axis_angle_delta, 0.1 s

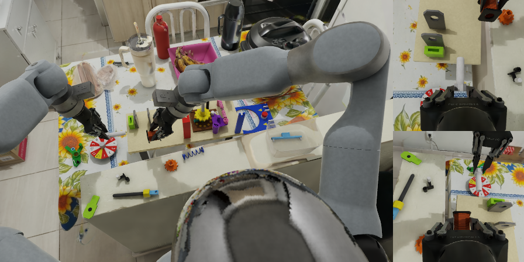R 483 84 258, 13 51 -85, 99 -1 15, 32. L 545 240 223, -2 -26 -97, -100 2 2, 24. Camera 4 48 1019, 51 -13 -85, -25 -97 0

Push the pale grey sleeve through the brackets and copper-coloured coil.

right position: 5.8 1.5 1.1; rotation: 0.06 -0.92 -0.38 3.9; gripper: 0.0
left position: 4.3 -1.9 0.1; rotation: -0.63 -0.59 -0.50 0.9; gripper: 0.0
